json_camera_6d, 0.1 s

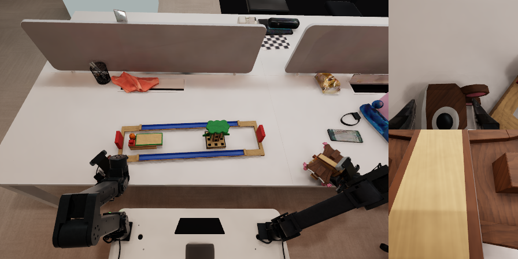R 619 204 943, -47 -9 88, 77 -54 35, 31. L -396 168 936, -64 -13 76, 62 -67 41, 62. Camera 915, 2 -53 -85
{"right": {"position": [0.619, 0.204, 0.943], "rotation": [-0.442, -0.838, -0.320, 0.765, -0.538, 0.353], "gripper": 0.031}, "left": {"position": [-0.396, 0.168, 0.936], "rotation": [-0.451, -0.733, -0.509, 0.625, -0.667, 0.406], "gripper": 0.062}}

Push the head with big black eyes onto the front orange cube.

{"right": {"position": [0.619, 0.204, 0.943], "rotation": [-0.443, -0.838, -0.319, 0.765, -0.539, 0.354], "gripper": 0.000}, "left": {"position": [-0.394, 0.166, 0.936], "rotation": [-0.450, -0.733, -0.510, 0.634, -0.664, 0.397], "gripper": 0.064}}
